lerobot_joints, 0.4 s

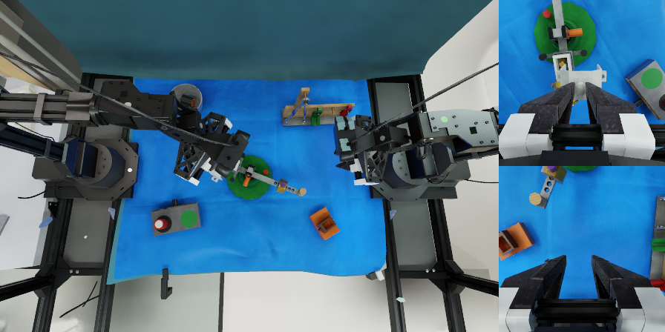R joints 3 -32 39 0 63 0, -13 -211 202, -1 34 -94, 100 5 0, 28. L joints 1 -6 12 -11 67 32, -28 85 225, -16 -31 -94, -88 47 0, 12. Camera -167 21 772, 23 -2 -97, 0 -100 2
{"right_j1.pos": 3.0, "right_j2.pos": -32.2, "right_j3.pos": 39.0, "right_j4.pos": -0.2, "right_j5.pos": 62.6, "right_j6.pos": 0.3, "right_grip.pos": 44, "left_j1.pos": 0.9, "left_j2.pos": -5.9, "left_j3.pos": 11.6, "left_j4.pos": -10.7, "left_j5.pos": 67.0, "left_j6.pos": 31.7, "left_grip.pos": 19}

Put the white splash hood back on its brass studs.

{"right_j1.pos": 3.0, "right_j2.pos": -32.2, "right_j3.pos": 39.0, "right_j4.pos": -0.2, "right_j5.pos": 62.6, "right_j6.pos": 0.3, "right_grip.pos": 44, "left_j1.pos": 5.1, "left_j2.pos": -7.6, "left_j3.pos": 15.4, "left_j4.pos": -11.3, "left_j5.pos": 64.7, "left_j6.pos": 33.4, "left_grip.pos": 0}
